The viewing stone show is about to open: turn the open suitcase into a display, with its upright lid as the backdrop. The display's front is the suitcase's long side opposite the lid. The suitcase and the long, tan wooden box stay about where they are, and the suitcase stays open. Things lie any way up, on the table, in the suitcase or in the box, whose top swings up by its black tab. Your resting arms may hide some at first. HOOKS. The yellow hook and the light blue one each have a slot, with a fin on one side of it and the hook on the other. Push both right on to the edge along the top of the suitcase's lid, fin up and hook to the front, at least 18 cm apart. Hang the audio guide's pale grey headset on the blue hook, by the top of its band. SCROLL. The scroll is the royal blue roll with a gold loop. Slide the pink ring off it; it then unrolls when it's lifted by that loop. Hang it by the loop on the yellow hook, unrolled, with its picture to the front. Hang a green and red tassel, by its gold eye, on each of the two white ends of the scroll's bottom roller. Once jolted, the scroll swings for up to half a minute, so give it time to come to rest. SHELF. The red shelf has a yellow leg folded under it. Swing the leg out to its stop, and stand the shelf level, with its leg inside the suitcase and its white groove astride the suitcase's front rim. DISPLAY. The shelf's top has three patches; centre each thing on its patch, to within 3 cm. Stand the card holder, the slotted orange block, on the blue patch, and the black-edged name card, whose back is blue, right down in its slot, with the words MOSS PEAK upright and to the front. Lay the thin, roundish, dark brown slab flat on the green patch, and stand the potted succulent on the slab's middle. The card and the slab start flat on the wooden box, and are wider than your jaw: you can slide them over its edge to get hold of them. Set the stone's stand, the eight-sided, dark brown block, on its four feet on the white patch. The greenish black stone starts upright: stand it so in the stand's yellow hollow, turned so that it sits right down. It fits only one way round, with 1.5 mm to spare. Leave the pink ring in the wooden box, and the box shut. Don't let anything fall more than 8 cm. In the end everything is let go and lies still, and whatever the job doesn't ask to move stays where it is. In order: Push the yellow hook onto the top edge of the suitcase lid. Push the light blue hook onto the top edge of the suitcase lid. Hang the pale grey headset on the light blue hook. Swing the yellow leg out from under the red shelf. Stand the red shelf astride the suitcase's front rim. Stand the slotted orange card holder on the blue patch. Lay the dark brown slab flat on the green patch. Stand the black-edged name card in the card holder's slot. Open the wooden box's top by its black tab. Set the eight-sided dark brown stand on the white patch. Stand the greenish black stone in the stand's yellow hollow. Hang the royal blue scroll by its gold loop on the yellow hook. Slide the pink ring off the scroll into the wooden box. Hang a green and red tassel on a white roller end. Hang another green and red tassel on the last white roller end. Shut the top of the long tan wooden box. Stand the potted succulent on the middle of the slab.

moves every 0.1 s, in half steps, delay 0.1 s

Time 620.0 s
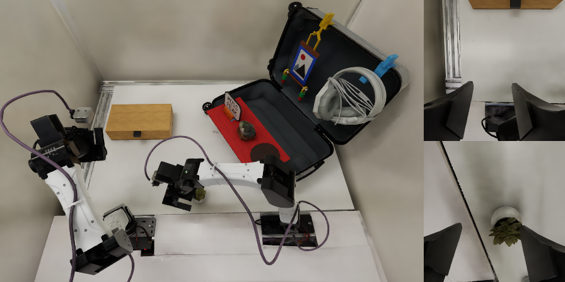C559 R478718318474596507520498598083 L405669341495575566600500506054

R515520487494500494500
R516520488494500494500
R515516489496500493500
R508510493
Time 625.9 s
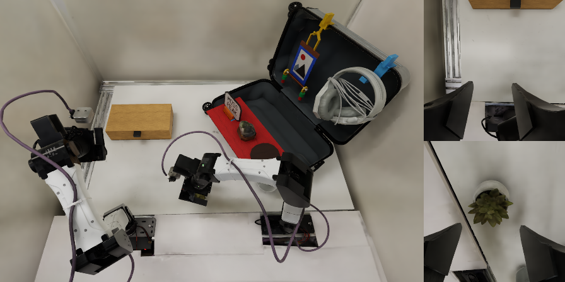C559 R493720322478597505520500598083 L405669341495575566600500506054

R484538500
R479536500
R479522500
R479518500501500506500
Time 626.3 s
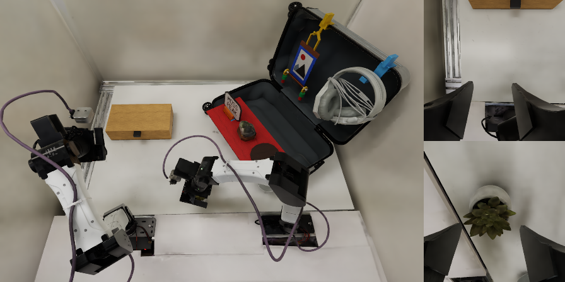C559 R493727323479598505520500598083 L405669341495575566600500506054

R479516500
R483518498
R487516498
R487514498
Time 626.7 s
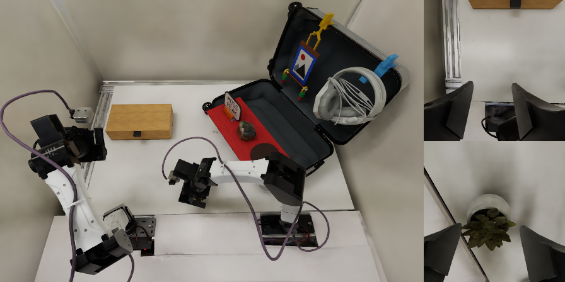C559 R492730323478597505520500598083 L405669341495575566600500506054

R485512497
R485514497
R486516496
R488512495
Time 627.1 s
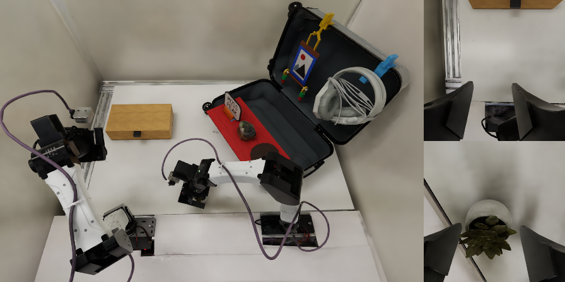C559 R491732323478597505520500598083 L405669341495575566600500506054

R489506497
R491500496
R491498496
R493500495
